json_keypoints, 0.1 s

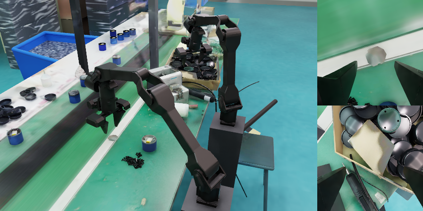R 245 -521 141, 17 -21 -96, -77 -64 0, 86. L 431 48 54, 1 0 -100, -29 -96 -1, 56. Camera -70 880 705, 29 -81 -50, -94 -33 -1
{"right": {"points": [225.3, -495.9, 256.5, 286.1, -486.6, 140.7, 204.9, -554.7, 141.1]}, "left": {"points": [429.5, 47.9, 173.8, 419.7, 12.1, 53.5, 441.5, 84.8, 54.1]}}

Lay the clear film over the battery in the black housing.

{"right": {"points": [231.8, -512.9, 256.0, 287.0, -507.8, 140.0, 215.7, -566.3, 140.2]}, "left": {"points": [430.0, 48.0, 169.6, 421.6, 11.0, 49.6, 438.3, 85.3, 49.7]}}
